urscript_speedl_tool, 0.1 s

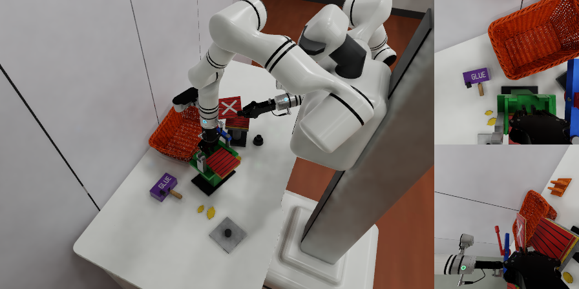R 82 734 764, -96 21 -17, 16 95 26, 5. L -27 767 616, 0 100 0, 69 0 72, 17. Camera 912, 0 77 64, 100 0 0

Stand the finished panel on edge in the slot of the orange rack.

speedl(in_tool([0.150, -0.032, 0.160, -0.75, -0.53, -0.26]), a=5) # right
rq_move(255) # right
speedl(in_tool([0.041, -0.071, -0.110, -0.17, 0.09, 0.03]), a=5) # left
rq_move(200) # left
